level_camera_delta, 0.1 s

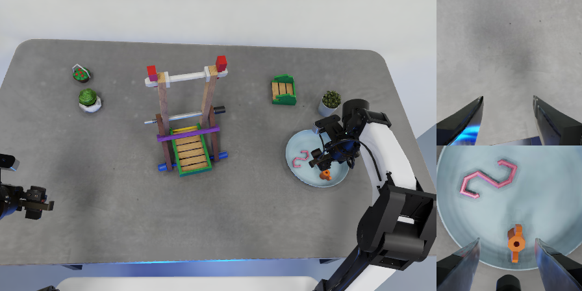R 366 763 375, -1 100 10, 92 -3 40, 50. L -342 645 213, 6 91 41, 99 -1 -13, 47. Camera 842, 7 88 48, 100 -8 0

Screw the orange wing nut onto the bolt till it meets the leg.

R505510487490501499501 L500500500500500500501
